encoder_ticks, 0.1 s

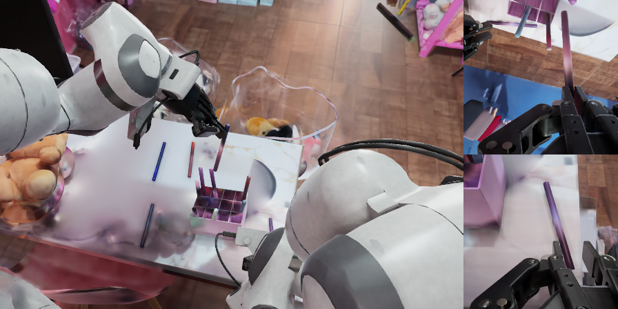R joints 41 3 -5 -162 -134 150 -17, 342 -64 47, 67 2 -74, 4 -100 1, 28. L joints -19 -16 13 -139 -39 130 87, 482 101 294, 14 -54 -83, 94 33 -5, 9. Camera -89 -66 969, 60 15 -79, 24 -97 0
2512,2082,1991,203,518,3752,1856,28,1829,1871,2199,463,1610,3526,3034,9

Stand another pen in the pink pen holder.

2517,2115,2001,204,462,3703,1923,28,1812,1858,2216,452,1556,3502,3087,0
